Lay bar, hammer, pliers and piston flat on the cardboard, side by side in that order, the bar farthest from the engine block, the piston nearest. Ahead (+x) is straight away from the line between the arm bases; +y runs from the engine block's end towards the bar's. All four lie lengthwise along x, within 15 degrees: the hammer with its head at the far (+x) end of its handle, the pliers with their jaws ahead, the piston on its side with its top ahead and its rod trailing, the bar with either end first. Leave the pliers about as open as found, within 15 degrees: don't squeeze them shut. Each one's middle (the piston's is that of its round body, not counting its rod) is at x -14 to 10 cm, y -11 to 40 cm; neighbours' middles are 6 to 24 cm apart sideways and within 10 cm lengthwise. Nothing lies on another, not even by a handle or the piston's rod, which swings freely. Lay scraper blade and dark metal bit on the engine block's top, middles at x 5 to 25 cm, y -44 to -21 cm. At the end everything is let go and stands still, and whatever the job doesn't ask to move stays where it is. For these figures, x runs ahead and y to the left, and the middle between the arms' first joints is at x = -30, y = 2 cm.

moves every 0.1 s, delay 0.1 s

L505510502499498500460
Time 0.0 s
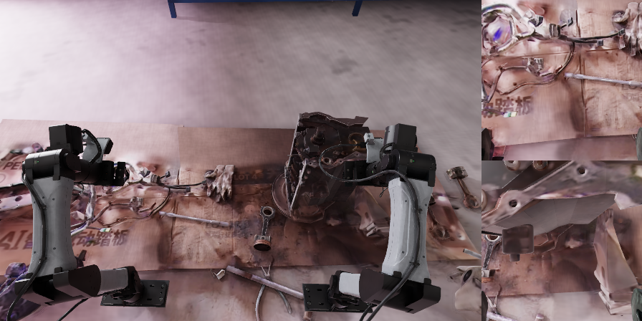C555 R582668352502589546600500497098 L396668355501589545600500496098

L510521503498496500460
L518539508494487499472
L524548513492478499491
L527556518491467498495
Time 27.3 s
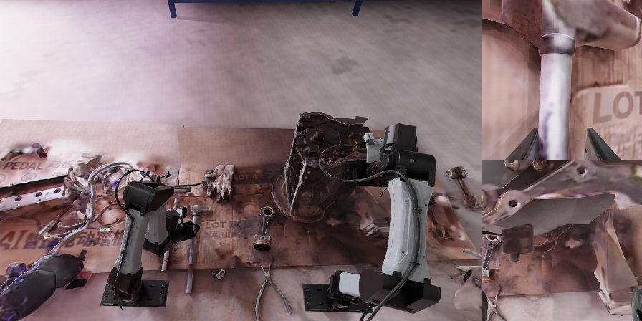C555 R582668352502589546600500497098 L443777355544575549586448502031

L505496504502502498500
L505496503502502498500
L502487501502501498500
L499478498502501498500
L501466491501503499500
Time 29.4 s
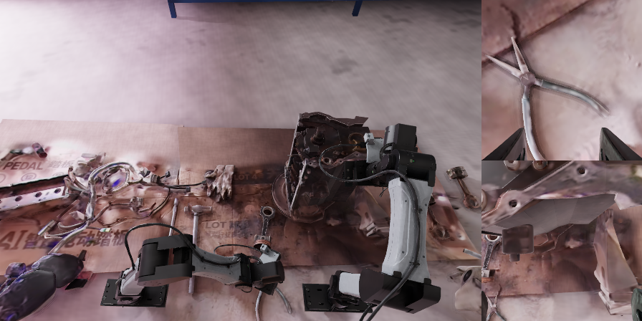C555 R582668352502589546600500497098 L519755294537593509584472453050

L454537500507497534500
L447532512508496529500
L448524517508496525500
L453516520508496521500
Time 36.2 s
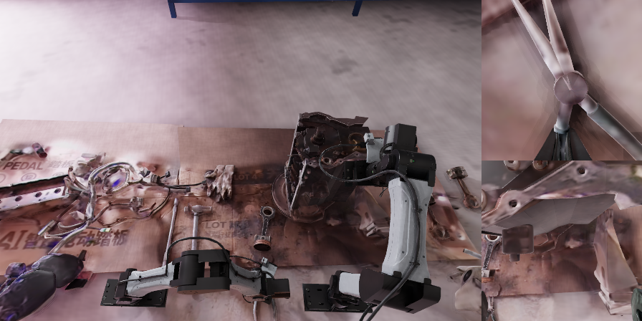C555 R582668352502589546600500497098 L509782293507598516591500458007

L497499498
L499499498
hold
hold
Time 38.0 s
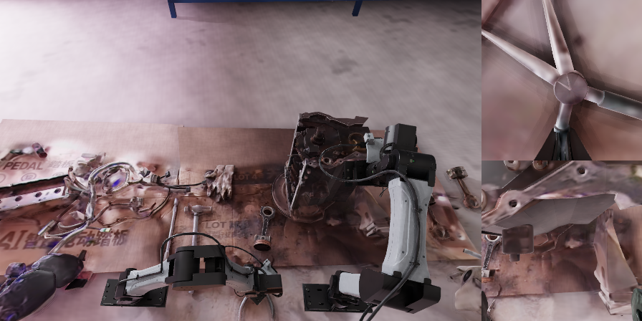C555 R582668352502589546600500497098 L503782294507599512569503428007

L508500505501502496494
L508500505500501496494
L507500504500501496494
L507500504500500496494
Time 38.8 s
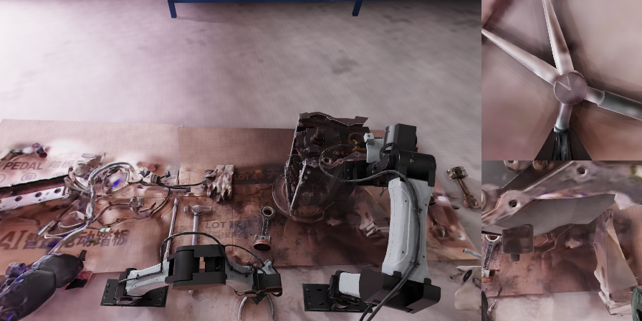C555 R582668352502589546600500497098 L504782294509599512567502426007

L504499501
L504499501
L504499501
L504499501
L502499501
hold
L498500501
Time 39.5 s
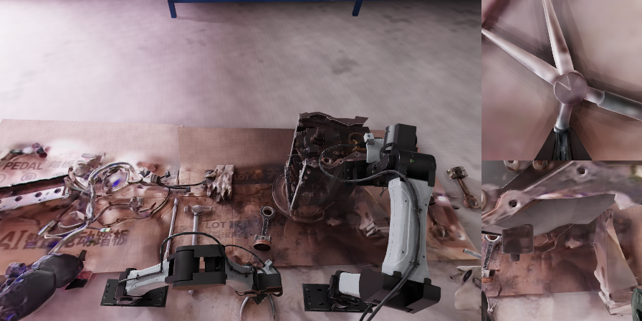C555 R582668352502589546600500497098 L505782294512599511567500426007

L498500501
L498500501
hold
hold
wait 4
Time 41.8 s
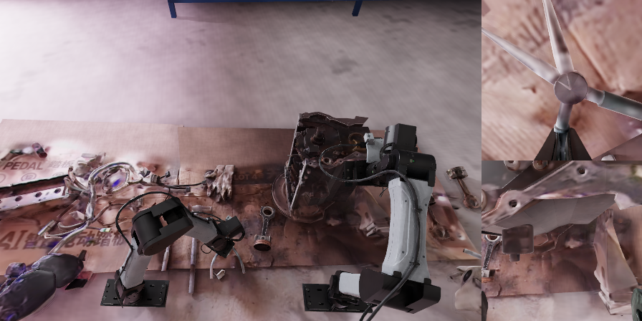C555 R582668352502589546600500497098 L470770333503599513583505444007

L493502557503508496494
L497513537501509498494
L498522521500508499494
L503523508499507499494
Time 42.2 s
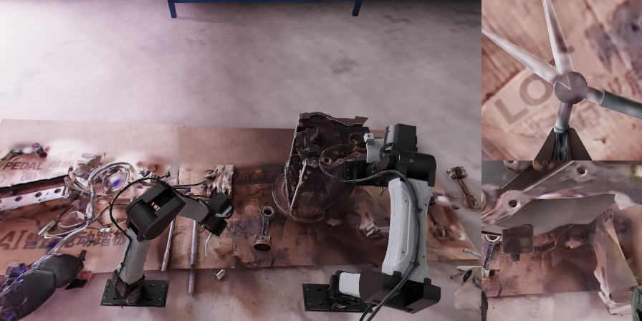C555 R582668352502589546600500497098 L465771352506599516583504444007

L506520503500506498494
L510515504501505497494
L511511505501504497494
L510510504501503497494
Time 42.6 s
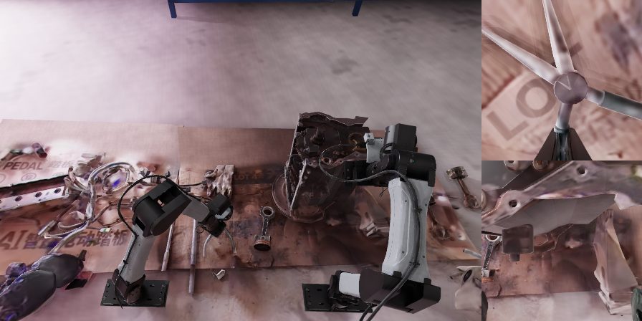C555 R582668352502589546600500497098 L464776352505599515580504441007

L509510504501502497494
L508508503501502497494
L508507503501502498494
L507505502
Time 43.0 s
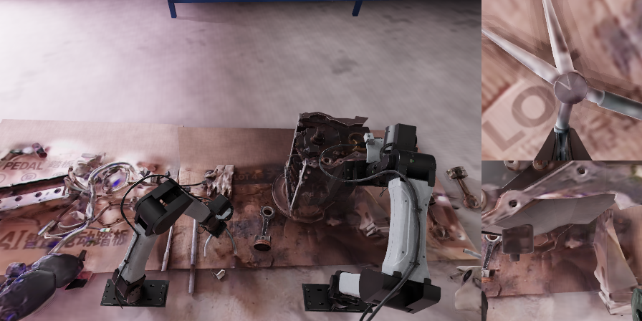C555 R582668352502589546600500497098 L465777352506599515580504440007

L506505502
L506505502
L506505502
L506504501
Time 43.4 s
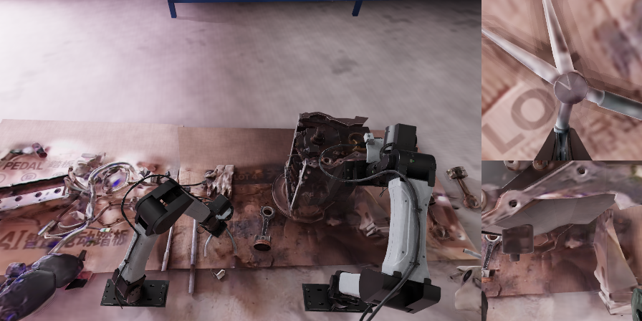C555 R582668352502589546600500497098 L465778352506599515580504440007

L505502501
L503500501
hold
hold
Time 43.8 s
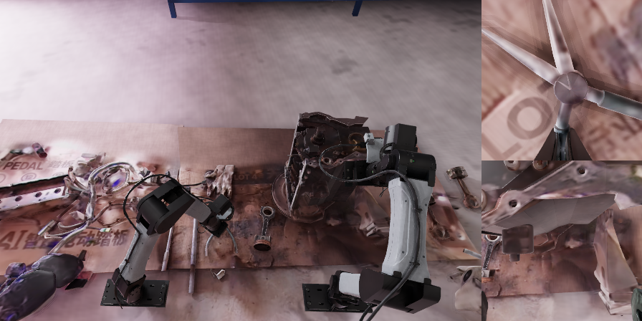C555 R582668352502589546600500497098 L466779353508598516580503440007

hold
hold
L500500499500500500528
L500500499500500500528
L499500500499500500520
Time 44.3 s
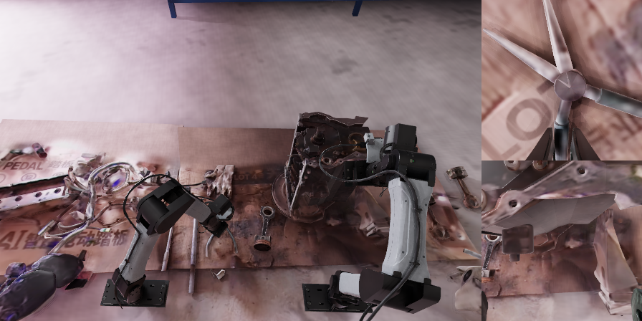C555 R582668352502589546600500497098 L466779353508598516579503439024

L498501499
L498501499
L498501497
L497501497
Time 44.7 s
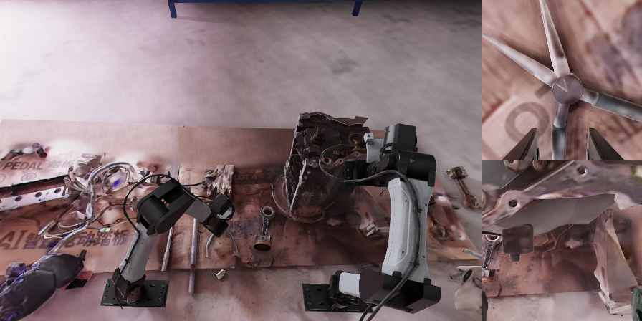C555 R582668352502589546600500497098 L467778353509598516579502439033

L498501498
L498501498
L498501498
hold
hold
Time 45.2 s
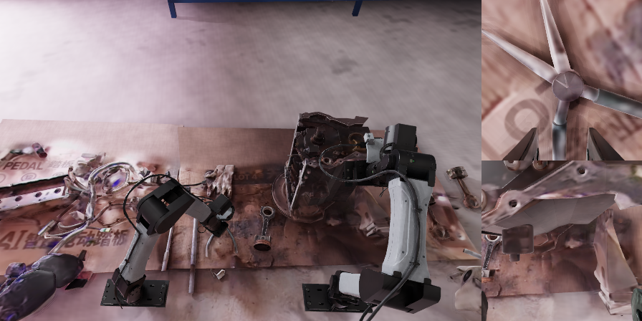C555 R582668352502589546600500497098 L466779353508599515579503439033

hold
L499492499
L499483498
L505467495499498501500
L513451494499495501500
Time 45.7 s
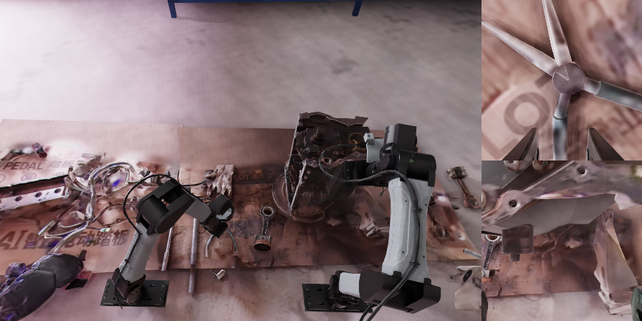C555 R582668352502589546600500497098 L465778352507599513579503439033

L535443490495488502540
L552444485492482504540
L560452478488476507540
L554462468484471510526
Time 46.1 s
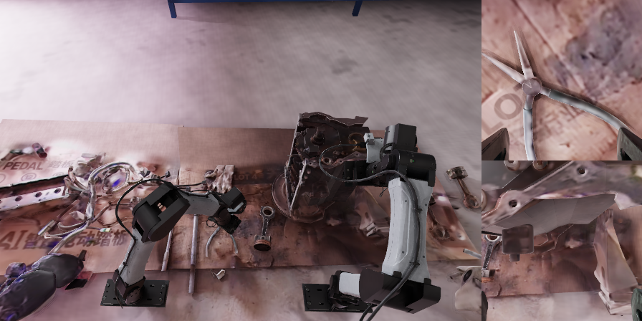C555 R582668352502589546600500497098 L481761352508599512583500445078

L545480461479468513515
L539490457477466514500
L532498459478469513500
L528501463479472512500
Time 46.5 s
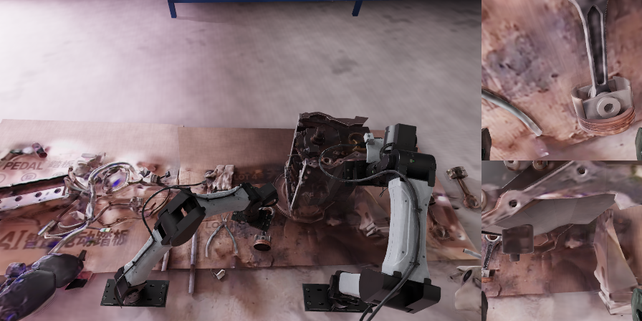C555 R582668352502589546600500497098 L505753346504600499594496466098

L513509470484479511500
L502516476488484510500
L491513481491489509500
L492507488495493506500
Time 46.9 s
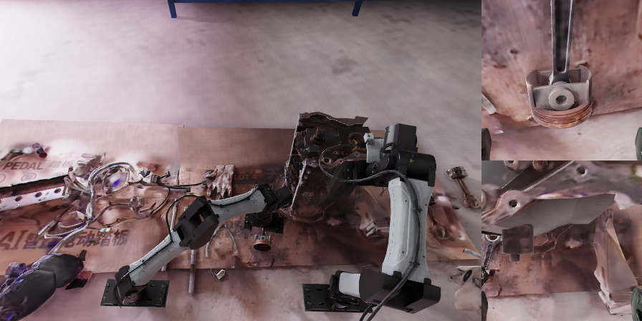C555 R582668352502589546600500497098 L513756339500599486599498484098

L496500493497495504500
L498498495499497502500
L498498496499497502500
L497500496499498502500
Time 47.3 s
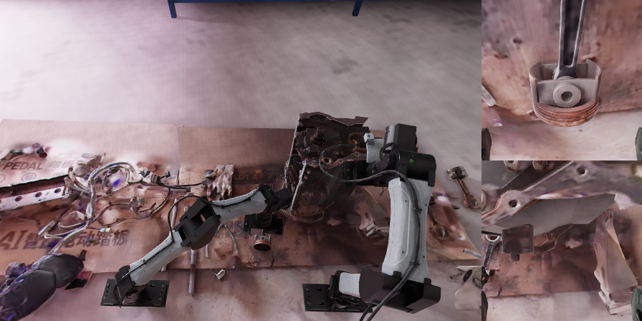C555 R582668352502589546600500497098 L513756338498599483599500487098

L498500496499498502500
L498500496
L499500497
hold
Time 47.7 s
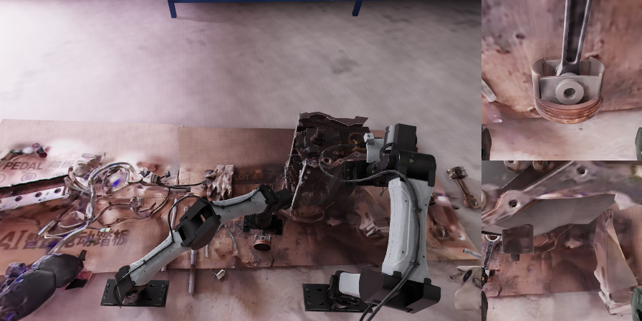C555 R582668352502589546600500497098 L512756337497598482599501489098

hold
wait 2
L501512501500502500500
L501524501500504500500
L502539501500504500500
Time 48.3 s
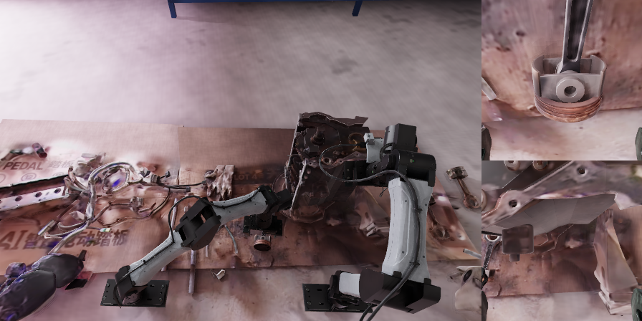C555 R582668352502589546600500497098 L512757337496598482599502489098

L504548502501504499500
L505542503501504498500
L505533503502504498500
L505522503502503498500
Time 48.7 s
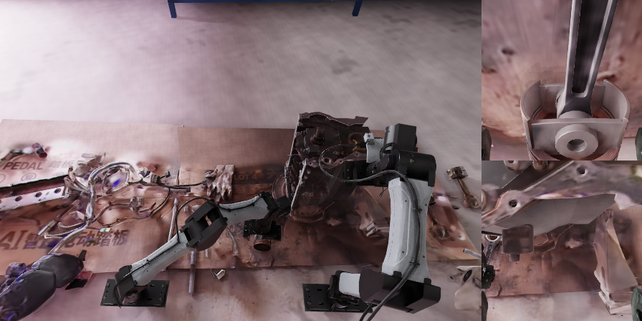C555 R582668352502589546600500497098 L512770336494598481599504488098

L506515503502503497500
L505512503502503497500
L505510503502503498500
L503509502501503499500
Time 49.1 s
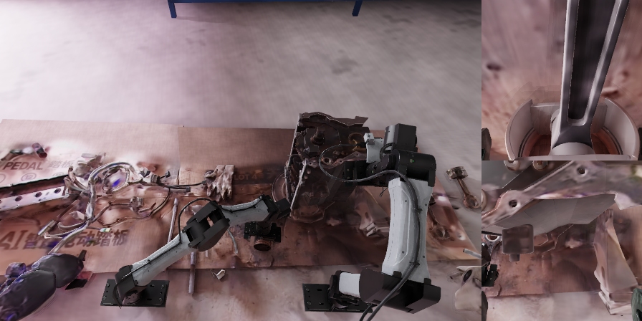C555 R582668352502589546600500497098 L512774337495598481599502488098

L501508502
L502504502501503499460
L502501502501503498460
L502500503501503498460
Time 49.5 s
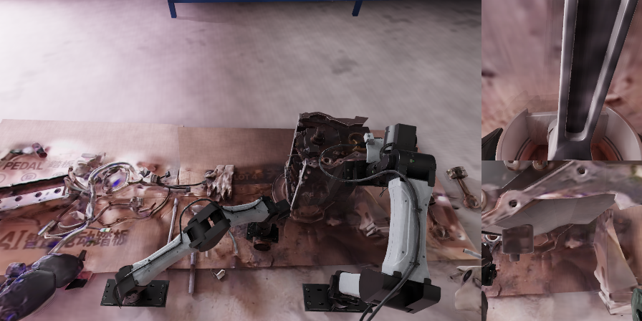C555 R582668352502589546600500497098 L513776336495598481599502488074

L501500503502502499460
L500501503502502499460
L501501503502502499460
L501500502
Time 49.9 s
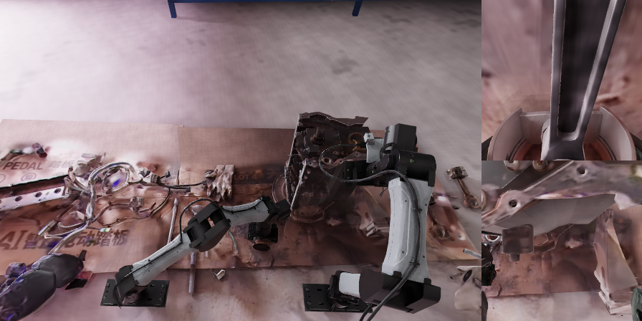C555 R582668352502589546600500497098 L513776336495598481599502487071

L501500502
L501500502
L501500502
L501500502
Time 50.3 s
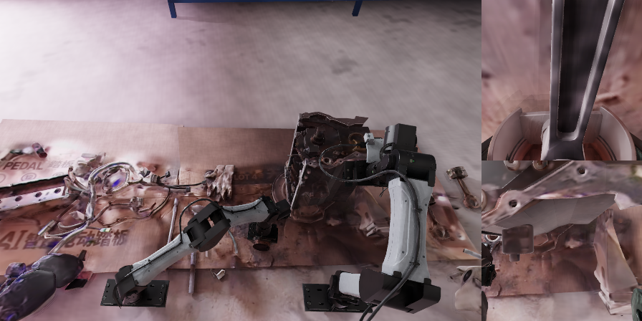C555 R582668352502589546600500497098 L513776336496598481599502486071

L501500502
L501500502
L501500502
L505484504502500498490
L509468507503500496490
L507454507504503495490
L504440507504507494490
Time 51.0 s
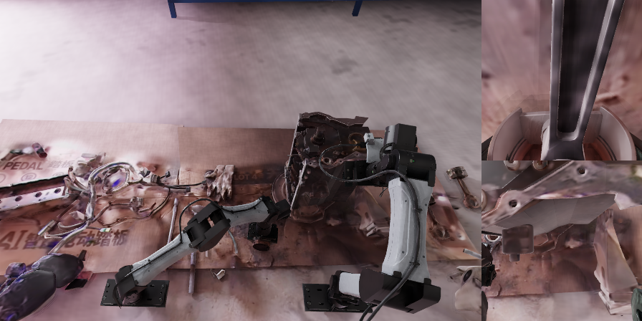C555 R582668352502589546600500497098 L513776336496598481599501485071

L495438506504517494490
L490437508504526493490
L485445510505538492490
L481455511504547493490
